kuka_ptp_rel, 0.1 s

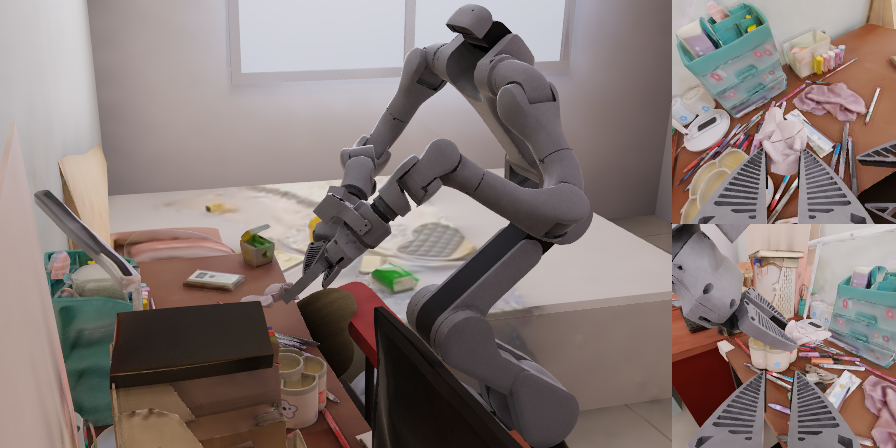R joints -25 -20 -57 -116 43 -44 -21, 502 246 156, 58 69 -43, 77 -64 0, 34. L joints 53 48 -10 -129 -16 70 -32, 577 316 167, 69 -19 -69, -49 -83 -26, 42. Camera 988 1681 835, -33 -88 -34, -94 35 0

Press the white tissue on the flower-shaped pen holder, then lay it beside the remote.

R: PTP_REL {A1 -0.45, A2 -0.85, A3 0.24, A4 -0.78, A5 0.08, A6 0.00, A7 -0.07}
R: GRIP(38.4)
L: PTP_REL {A1 -0.08, A2 0.37, A3 0.32, A4 -0.17, A5 -3.14, A6 0.11, A7 2.72}
L: GRIP(39.4)
